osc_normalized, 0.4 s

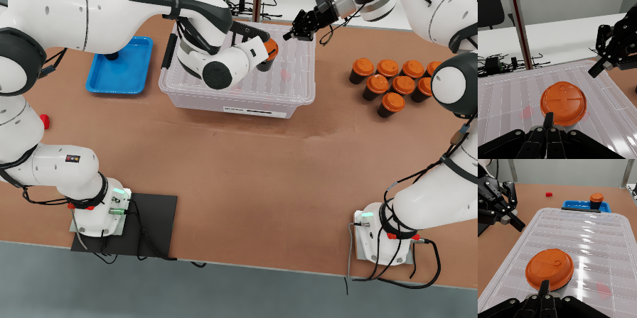R 568 -111 316, -17 79 -59, 98 21 0, 0. L 485 0 327, 79 -24 -56, -30 -95 -2, 0. Camera -202 -2 1038, 37 2 -93, 9 -100 1

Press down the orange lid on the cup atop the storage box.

[-0.034, 0.167, -0.076, 0.000, 0.010, -0.007, 0.99, 0.169, -0.044, -0.085, 0.003, 0.013, 0.000, 1.00]
